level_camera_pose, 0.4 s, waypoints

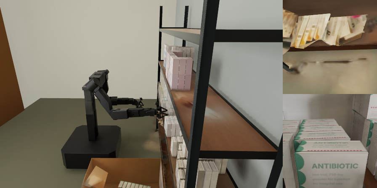R 233 761 1575, 99 -2 -13, -13 0 -99, 94. L 21 992 2215, 83 55 9, 2 13 -99, 99. Base. Camera 854, 0 34 94, 100 0 0
R558690644599498487487500401094 L505748804583555509502513401099 B500500500

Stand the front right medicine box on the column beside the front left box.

R562691643599498488488500401095
